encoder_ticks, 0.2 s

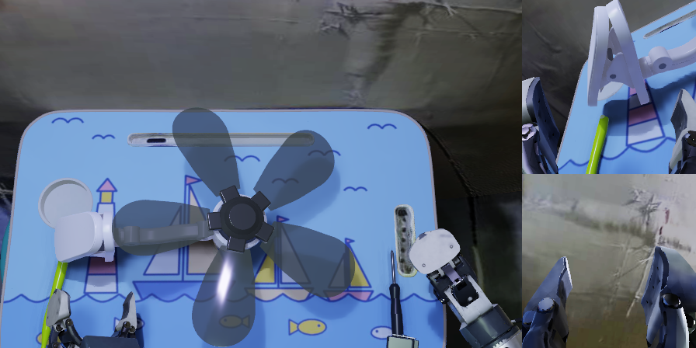R joints -53 -27 -27 -105 -166 38 68, 330 -187 174, 91 41 1, -9 18 98, 59. L joints 110 -66 -55 -74 83 37 37, 346 238 101, 99 -13 1, -11 -87 -49, 92. Camera 130 51 1148, 31 -5 -95, -16 -99 0
1449,1739,1736,859,165,2485,2816,59,3296,1297,1420,1207,2995,2466,2472,92

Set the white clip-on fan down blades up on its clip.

done
